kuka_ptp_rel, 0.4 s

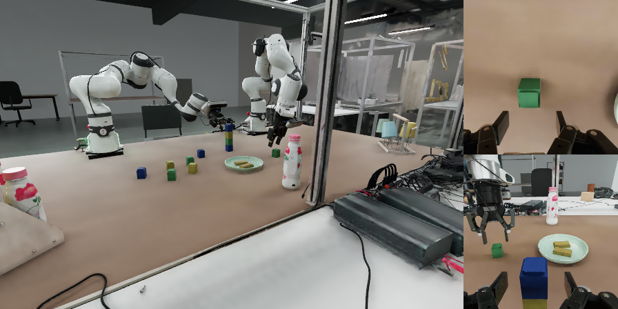R joints -43 -68 116 -110 -26 146 118, 297 80 135, 95 1 -30, 2 -100 0, 76. L joints -23 33 -5 -104 -8 127 -35, 518 228 68, -22 -7 -97, 25 -97 1, 65. Camera 1441 -610 386, -81 51 -29, 53 85 0

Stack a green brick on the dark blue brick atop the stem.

R: PTP_REL {A1 -0.08, A2 0.10, A3 0.07, A4 0.03, A5 -0.28, A6 -0.06, A7 0.19}
R: GRIP(76.1)
L: PTP_REL {A1 0.04, A2 0.33, A3 0.04, A4 0.11, A5 0.09, A6 0.23, A7 0.20}
L: GRIP(64.2)
